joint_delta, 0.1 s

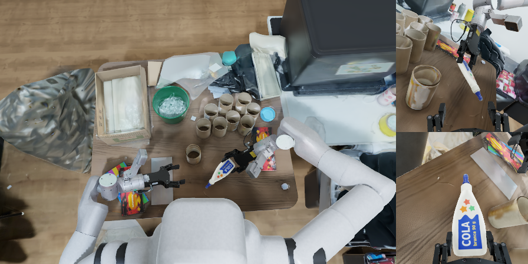R joints 72 56 -105 -91 15 -40 43, 316 -113 85, -23 73 -64, 64 61 46, 54. L joints 25 42 0 -116 -40 27 -56, 273 90 130, 21 -94 -27, -83 -31 45, 70. Camera 54 9 1201, 34 0 -94, -3 -100 -1

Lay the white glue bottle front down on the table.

R473538524454404471387490 L470499508512456571493501
